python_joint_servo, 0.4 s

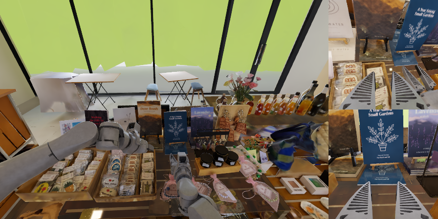R joints -54 -11 -35 -95 20 -14 -35, 615 -60 21, 92 1 -39, 1 -100 0, 70. L joints 19 57 43 -119 -113 37 53, 571 113 119, 55 -27 -79, -14 -96 24, 45. Base. Camera 48 24 675, 87 0 -50, 0 -100 0
right.servo_j([-0.942, -0.193, -0.604, -1.651, 0.350, -0.240, -0.619])
right.gripper.move(0.070)
left.servo_j([0.339, 1.002, 0.748, -2.080, -1.979, 0.649, 0.930])
left.gripper.move(0.045)
base.move(0.000, 0.000, 0.000)

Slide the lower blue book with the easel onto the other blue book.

right.servo_j([-0.942, -0.193, -0.610, -1.648, 0.345, -0.235, -0.619])
right.gripper.move(0.071)
left.gripper.move(0.046)
